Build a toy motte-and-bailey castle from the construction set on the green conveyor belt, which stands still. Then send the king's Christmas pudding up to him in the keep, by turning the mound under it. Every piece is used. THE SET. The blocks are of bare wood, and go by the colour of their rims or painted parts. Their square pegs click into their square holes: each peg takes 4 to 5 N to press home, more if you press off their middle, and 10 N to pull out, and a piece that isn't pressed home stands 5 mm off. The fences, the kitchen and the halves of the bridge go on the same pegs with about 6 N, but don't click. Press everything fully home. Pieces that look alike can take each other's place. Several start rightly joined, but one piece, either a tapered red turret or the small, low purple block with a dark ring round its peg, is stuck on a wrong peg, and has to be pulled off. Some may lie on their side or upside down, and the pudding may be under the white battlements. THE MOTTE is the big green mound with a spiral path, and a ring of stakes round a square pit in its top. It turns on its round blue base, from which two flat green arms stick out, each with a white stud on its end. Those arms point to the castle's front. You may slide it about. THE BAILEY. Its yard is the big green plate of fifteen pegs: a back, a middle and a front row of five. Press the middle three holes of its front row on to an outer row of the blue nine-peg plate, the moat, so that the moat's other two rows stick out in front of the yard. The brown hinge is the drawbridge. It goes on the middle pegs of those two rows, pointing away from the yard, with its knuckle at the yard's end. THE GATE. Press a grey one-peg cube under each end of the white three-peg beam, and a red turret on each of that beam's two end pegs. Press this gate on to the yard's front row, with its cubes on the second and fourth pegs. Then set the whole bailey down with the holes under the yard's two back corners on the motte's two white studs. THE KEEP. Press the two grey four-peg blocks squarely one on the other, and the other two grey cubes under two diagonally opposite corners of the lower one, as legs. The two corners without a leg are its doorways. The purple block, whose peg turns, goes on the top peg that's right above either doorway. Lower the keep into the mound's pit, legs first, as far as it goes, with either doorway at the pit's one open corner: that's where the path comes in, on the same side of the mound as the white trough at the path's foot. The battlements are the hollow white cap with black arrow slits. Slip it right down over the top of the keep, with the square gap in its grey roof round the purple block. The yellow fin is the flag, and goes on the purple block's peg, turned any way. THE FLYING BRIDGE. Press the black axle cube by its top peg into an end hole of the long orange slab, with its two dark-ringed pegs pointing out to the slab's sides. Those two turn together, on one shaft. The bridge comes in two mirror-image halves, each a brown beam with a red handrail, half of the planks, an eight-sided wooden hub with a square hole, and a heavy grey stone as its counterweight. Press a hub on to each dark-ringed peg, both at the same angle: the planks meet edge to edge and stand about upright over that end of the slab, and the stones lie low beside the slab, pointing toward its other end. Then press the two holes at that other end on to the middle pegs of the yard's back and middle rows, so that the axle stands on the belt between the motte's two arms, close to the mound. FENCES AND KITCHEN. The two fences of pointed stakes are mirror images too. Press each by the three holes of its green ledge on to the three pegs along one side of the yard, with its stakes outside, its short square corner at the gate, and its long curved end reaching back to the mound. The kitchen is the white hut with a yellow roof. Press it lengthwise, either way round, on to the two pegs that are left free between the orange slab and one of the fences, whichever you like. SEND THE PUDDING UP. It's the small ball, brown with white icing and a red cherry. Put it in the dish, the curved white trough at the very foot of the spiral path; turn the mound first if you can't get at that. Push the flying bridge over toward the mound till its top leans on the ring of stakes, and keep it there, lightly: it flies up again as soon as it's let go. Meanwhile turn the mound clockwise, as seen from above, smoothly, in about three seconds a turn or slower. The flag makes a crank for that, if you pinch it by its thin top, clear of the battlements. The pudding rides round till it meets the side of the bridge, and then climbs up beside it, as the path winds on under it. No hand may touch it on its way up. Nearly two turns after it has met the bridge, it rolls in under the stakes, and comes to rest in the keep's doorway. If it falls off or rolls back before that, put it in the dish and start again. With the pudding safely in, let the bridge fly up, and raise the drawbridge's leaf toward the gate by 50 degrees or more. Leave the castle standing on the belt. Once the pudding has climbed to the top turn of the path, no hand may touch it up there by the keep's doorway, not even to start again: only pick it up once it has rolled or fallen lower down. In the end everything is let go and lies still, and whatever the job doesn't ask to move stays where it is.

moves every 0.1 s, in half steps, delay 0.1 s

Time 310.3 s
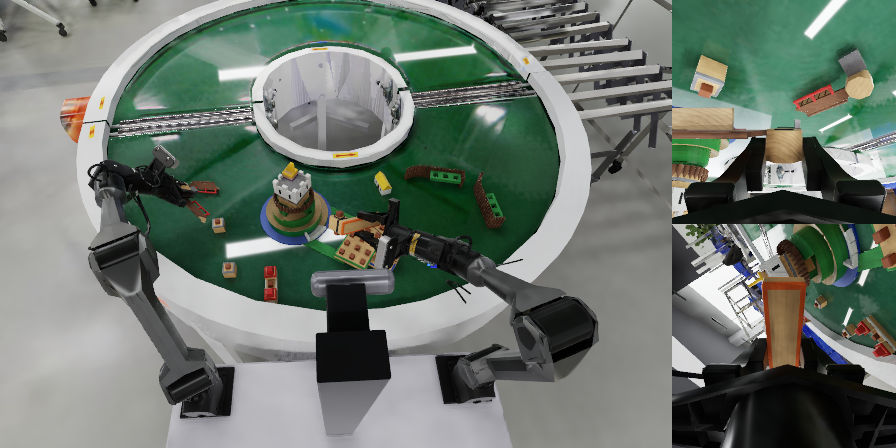C555 R510676375416522550491585447031 L396699419541577549428495569029

L543444516506496500490
L547444517506496500490
L559438517506496500490
L543448516506496500490
L545448515506496498490
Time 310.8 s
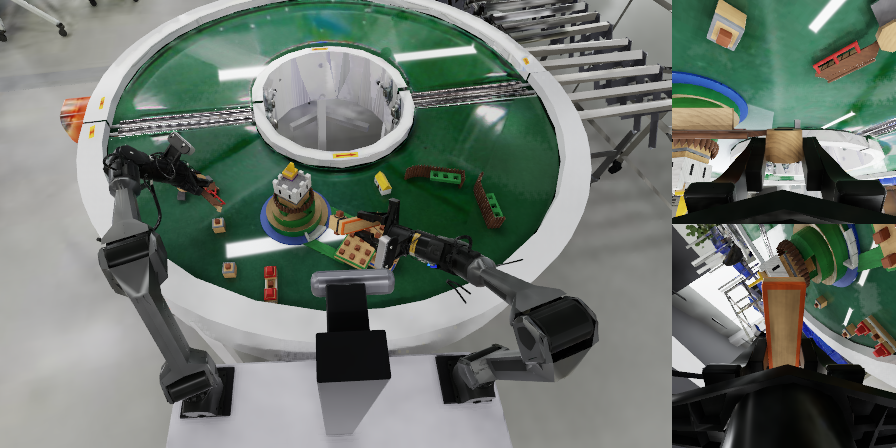C555 R510676375416522550491585447031 L408691422543576549428496569029

L549446513506496498490
L561440514508496498490
L545448513508496498490
L547448511508496498490
L549446511508496496490
